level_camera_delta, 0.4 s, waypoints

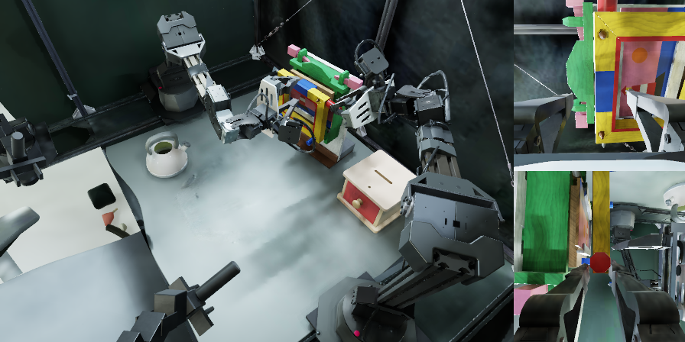R 185 508 641, -58 47 67, -74 3 -67, 18. L 91 510 701, 72 4 69, -2 100 -3, 56. Camera 794, -1 76 65, 100 1 0

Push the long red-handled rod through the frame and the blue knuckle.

R500500500500500500495 L475505476500504503501
